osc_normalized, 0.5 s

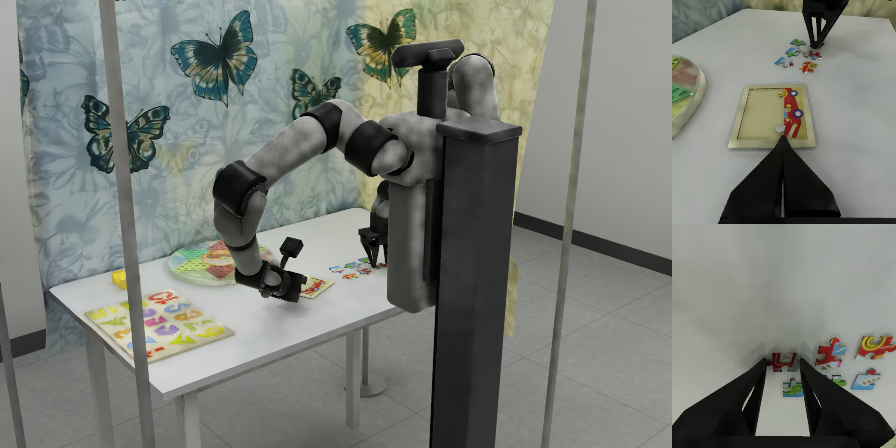R 290 -150 12, -1 0 -100, 20 98 0, 40. L 281 126 16, 31 -79 -53, -94 -35 -3, 0. Camera -1113 1165 818, 72 -60 -34, -64 -77 0

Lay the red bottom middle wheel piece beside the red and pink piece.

[-0.003, -0.003, 0.024, 0.001, 0.000, 0.000, 0.09, 0.000, 0.000, 0.000, 0.000, 0.000, 0.005, 1.00]
